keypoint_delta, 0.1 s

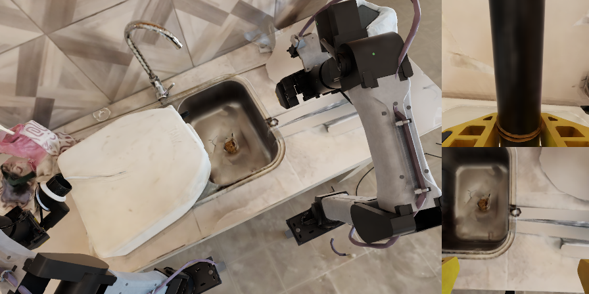R 130 529 356, -20 88 42, 91 2 41, 94. L -578 657 42, -19 98 2, -69 -15 71, 27. Camera 845, -12 92 37, 99 13 0

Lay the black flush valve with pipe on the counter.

R500500500 L461500479518503486480496524
